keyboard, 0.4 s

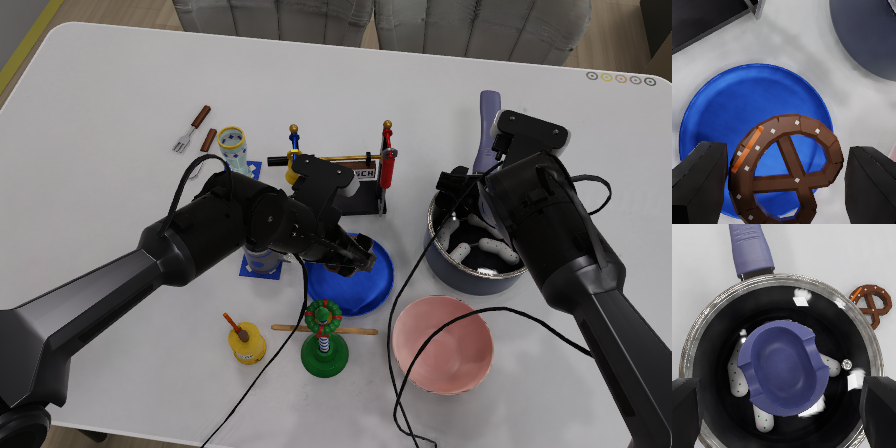R 203 533 329, 21 86 47, 91 0 -41, 78. L 8 590 299, 43 87 24, 80 -24 -56, 57. Camera 698, 0 87 50, 100 0 0

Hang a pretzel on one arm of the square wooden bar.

L> a20 r12 s17 k12 q10 l6 x41
